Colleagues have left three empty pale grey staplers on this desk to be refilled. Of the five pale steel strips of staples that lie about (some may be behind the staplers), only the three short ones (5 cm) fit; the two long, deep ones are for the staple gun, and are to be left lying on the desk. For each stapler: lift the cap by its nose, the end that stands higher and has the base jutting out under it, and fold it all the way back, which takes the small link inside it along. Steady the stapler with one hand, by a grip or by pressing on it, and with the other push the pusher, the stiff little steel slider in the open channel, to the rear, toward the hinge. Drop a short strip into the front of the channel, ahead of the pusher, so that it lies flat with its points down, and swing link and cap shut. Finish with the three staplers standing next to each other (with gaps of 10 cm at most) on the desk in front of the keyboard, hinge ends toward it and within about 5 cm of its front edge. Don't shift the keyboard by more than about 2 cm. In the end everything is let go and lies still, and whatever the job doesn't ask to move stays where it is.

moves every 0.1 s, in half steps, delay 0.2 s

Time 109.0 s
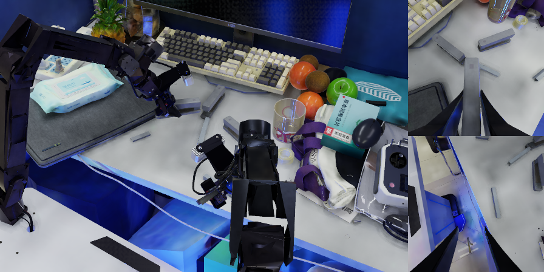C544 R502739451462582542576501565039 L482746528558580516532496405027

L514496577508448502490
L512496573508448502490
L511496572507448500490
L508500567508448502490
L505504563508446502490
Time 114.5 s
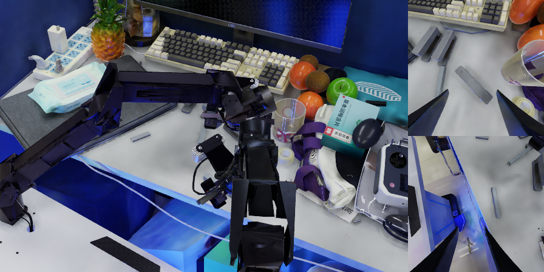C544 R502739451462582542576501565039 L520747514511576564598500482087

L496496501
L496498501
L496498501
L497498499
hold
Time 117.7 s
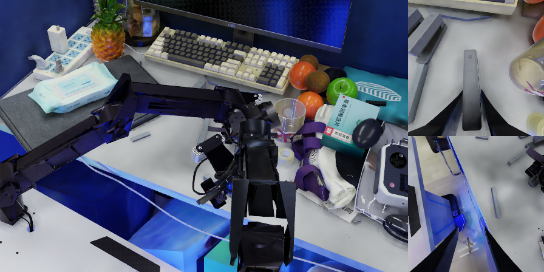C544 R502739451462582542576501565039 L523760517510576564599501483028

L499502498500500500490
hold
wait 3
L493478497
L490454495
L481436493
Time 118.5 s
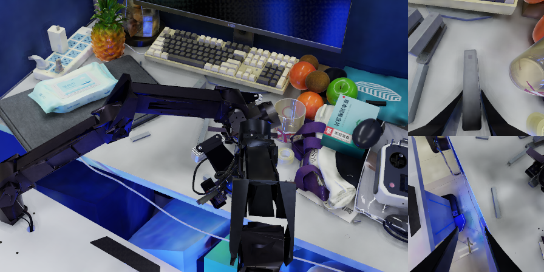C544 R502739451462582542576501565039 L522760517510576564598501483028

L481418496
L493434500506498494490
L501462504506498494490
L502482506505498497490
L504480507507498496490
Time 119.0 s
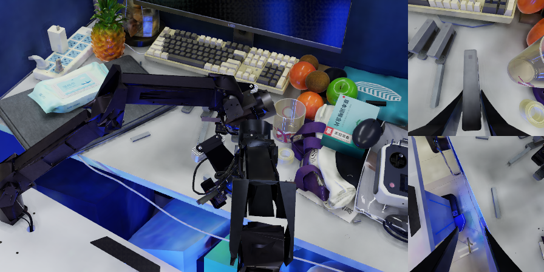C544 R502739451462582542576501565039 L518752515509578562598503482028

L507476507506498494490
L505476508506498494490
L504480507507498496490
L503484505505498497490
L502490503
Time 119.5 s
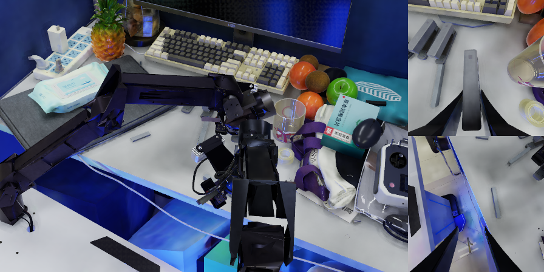C544 R502739451462582542576501565039 L518751516510577563598502482028

L501494502
hold
hold
L487500494500516500490
L474502489500534500490
L480502487499544496490
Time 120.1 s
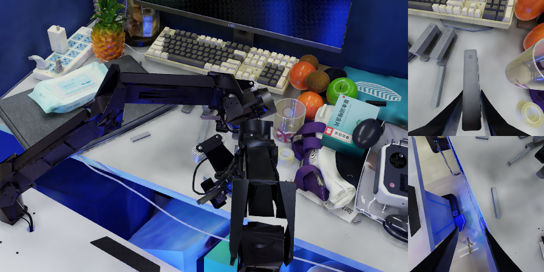C544 R502739451462582542576501565039 L517750515510576564598503481028

L487502487498546494490
L486506485498548497490
L485506484498550497490
L485506484498550497490
L485506484498550497490
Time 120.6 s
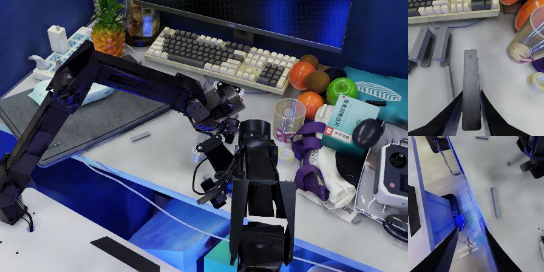C544 R502739451462582542576501565039 L508750512531577556586502449027

L485506481498550497490
L484506479497550495490
L485504477497550495490
L485504477498550494490
L485504477498552494490
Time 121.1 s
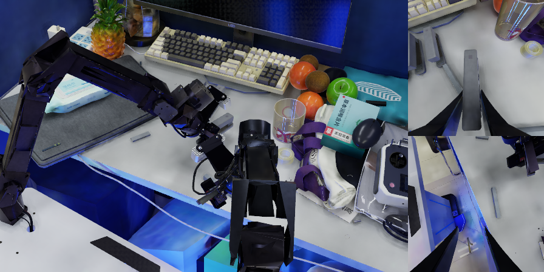C544 R502739451462582542576501565039 L500752509548578541564502423027

L482504476497552495490
L482502476497552495490
L483502473497552495490
L483504470497554495490
L480504470497554495490
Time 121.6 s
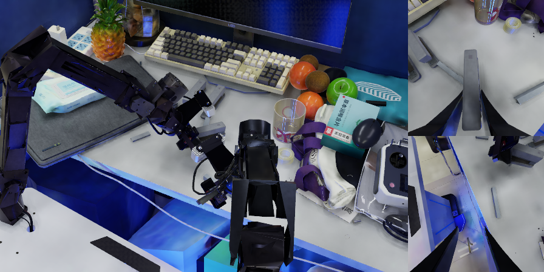C544 R502739451462582542576501565039 L492753505558578522534501406027

L477506468496554493490
L475506466494554494490
L474506464494554494490
L473504463494554494490
L472504461492556495490
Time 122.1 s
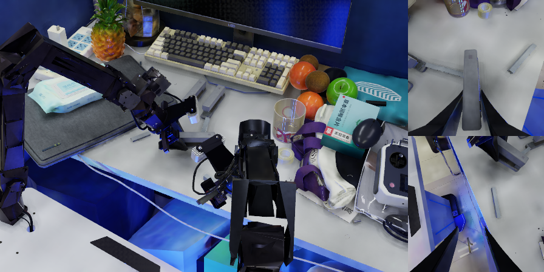C544 R502739451462582542576501565039 L485754502562578501499502400027

L472502461491556494490
L473502463490554492490
L472504461488554493490
L471504459488554493490
L471502459488552493490
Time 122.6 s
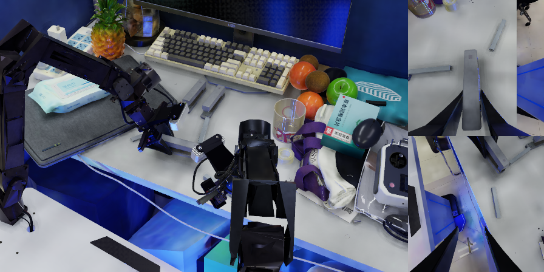C544 R502739451462582542576501565039 L477755499557579479463502407027

L470502457486552493490
L470500457486552493490
L475502461485544491490
L482506464485536491490
L492508469483522492490
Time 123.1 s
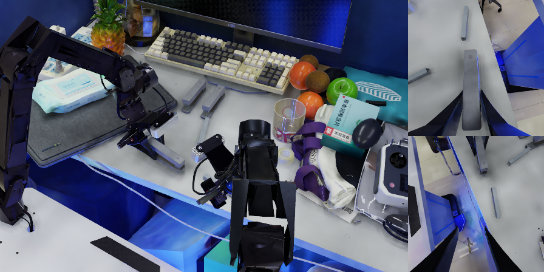C544 R502739451462582542576501565039 L468757495544581460432501427027

L500510474483510492490
L505512478485502491490
L507514478485500491490
L506510480484500494490
L504504481485500495490
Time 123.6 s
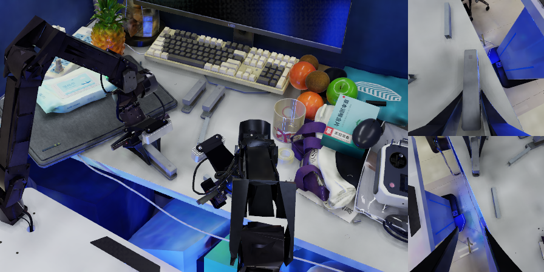C544 R502739451462582542576501565039 L467760494541580456425501433027

L502502482485500495514
L502502482485500495514
L502502482485500495510
L501502480486500497500
L500502486492502498500
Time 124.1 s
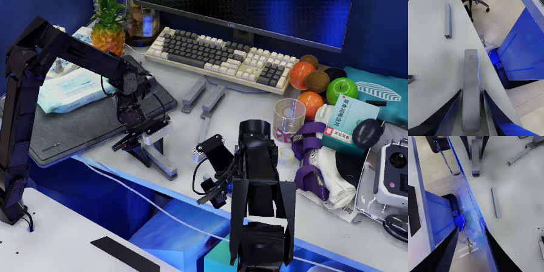C544 R502739451462582542576501565039 L467761493542578454426501433040

L498502489494502499500
L498502494
hold
hold
L497480499
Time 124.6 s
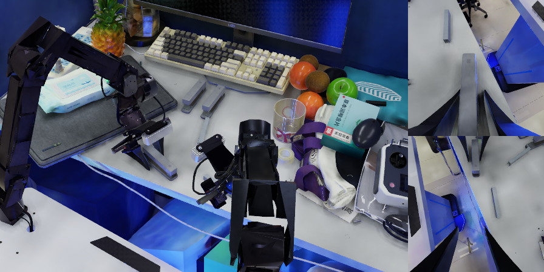C544 R502739451462582542576501565039 L468761491543576451425499434040

L497458499
L501440502
L504434502
R483504521495498496500 L494436509
R463508543493498493500 L485434517
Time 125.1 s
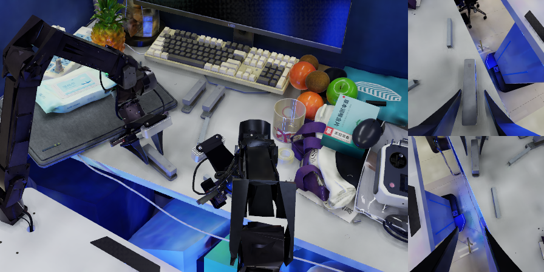C544 R502739451462582542576501565039 L467752491542576450425498434040

R456512553490500492500 L467454538499498498500
R458512556490504492500 L454478551498500497500
R459510555491504489500 L449492554
R457512552491504489500 L452492550497502495500
R458514549489502490500 L451490553498502494500
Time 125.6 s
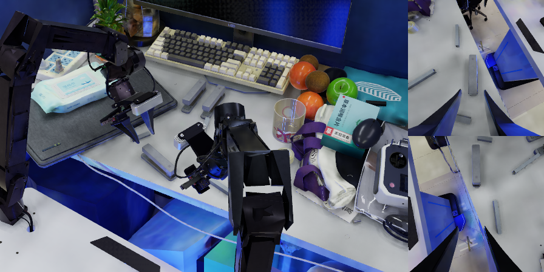C544 R492740463466587536574501567039 L459744501543575450426498433040

R459514548489502490500 L451492553497502495500
R459514548489502490500 L452494550497504495460
R458514549488502489500 L450494552498504497460
R459514548488502489500 L450494552498502497475
R460514545488502489500 L455492544499502498494
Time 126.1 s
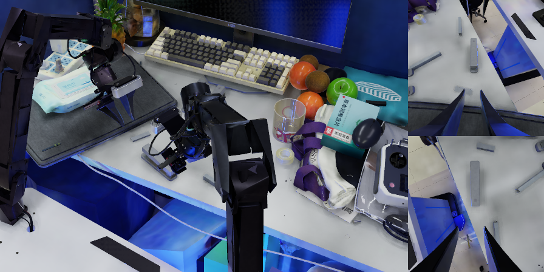C544 R480743477472591530574501567039 L448744514546572448426498433006

R464514540489502490500 L462494534
R470514534490502492500 L471494526499504498500
R479512526492502491500 L477496520
R490508511494502494500 L485496510
R491506508494502494500 L492494503
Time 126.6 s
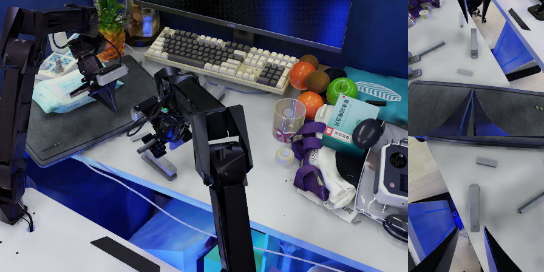C544 R471745488478595524574501567039 L440743523547571447425499433000

R490504514496502493500 L497494499
R489506512496500493500 L497496499
R490508507495500496500
R494506506
R493506507497502495500
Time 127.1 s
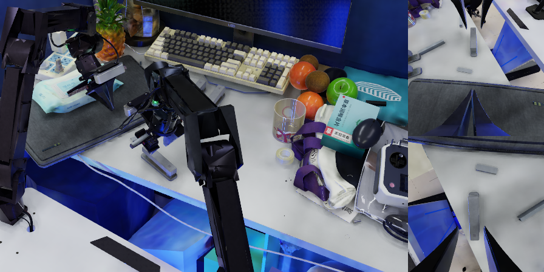C544 R468746491480596521575501567039 L439743524546571446425499434000

R491504508
R492506505
R498504501
R502504499
R502502499
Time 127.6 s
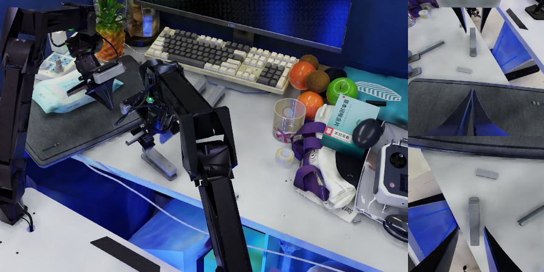C544 R466747493481596520575501566039 L439743524546571446425499434000

hold
R503504498
R503504498
R502504499
hold
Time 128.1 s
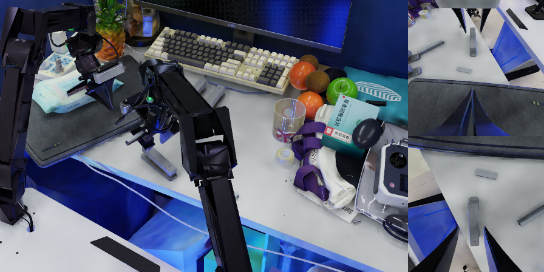C544 R466746493482596520575500566039 L439743524546571446425499434000

hold
hold
hold
R488518518494498494496
R475536535489498490500
R481548522487498492500
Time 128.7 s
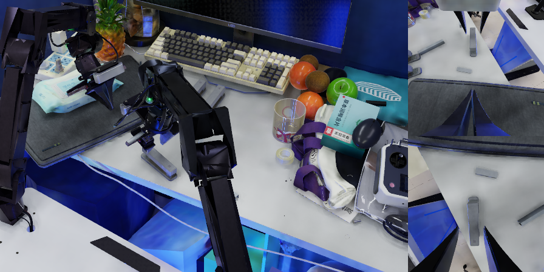C544 R465747495483596520575500566038 L439743524546571446425499434000

R492544503490500495500
R499530503
R501524504
R501514504
R501502504
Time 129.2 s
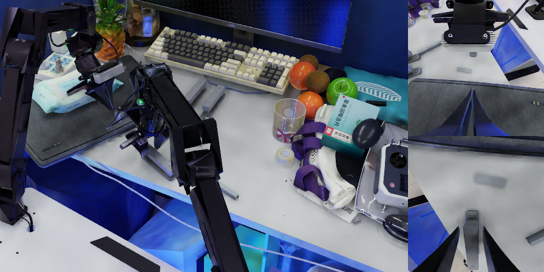C544 R462758498487598513574501567036 L439743524546571446425499434000

R501498504503500501479
R502498503502500499479
R501494504502500499489
R502494503502500499493
R500498500500500500493
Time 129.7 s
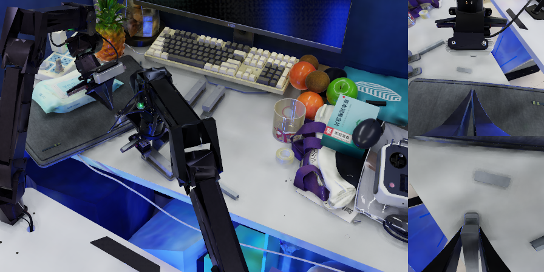C544 R462758498487598514574501567022 L439743524546571446425499434000

R500500500500500500493
R500486500512500511490
R500474500524500522490
R497458509534500530490
R492452517539500534490
R494452516538498533504
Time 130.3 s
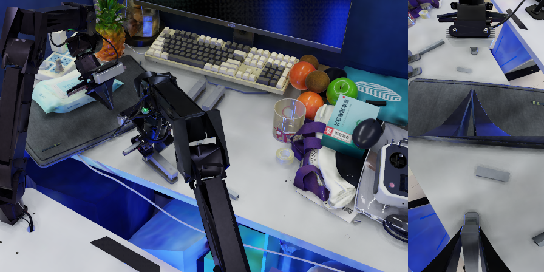C544 R463756496478595522575502566022 L439743524546571446425499434000

R494454513538498533500
R495454510538498533490
R497454509541498533490
R499454506541498533490 L517506482
R501454504539498534490 L533510467502498503500
